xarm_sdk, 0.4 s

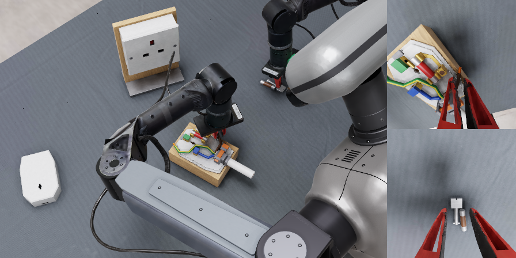R 369 -236 38, -21 -3 -98, -17 99 1, 31. L 350 24 79, -2 -8 -100, -37 -93 8, 12. Camera -28 461 1132, 36 -33 -87, -68 -73 0
right.set_servo_cartesian([368.5, -236.3, 38.0, 179.6, -12.2, -170.2])
right.set_gripper_position(266)
left.set_servo_cartesian([350.0, 24.4, 79.0, 175.4, -0.5, -21.8])
left.set_gripper_position(103)

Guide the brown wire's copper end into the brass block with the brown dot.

right.set_gripper_position(255)
left.set_servo_cartesian([350.2, 25.9, 72.9, 175.4, -0.3, -21.5])
left.set_gripper_position(101)
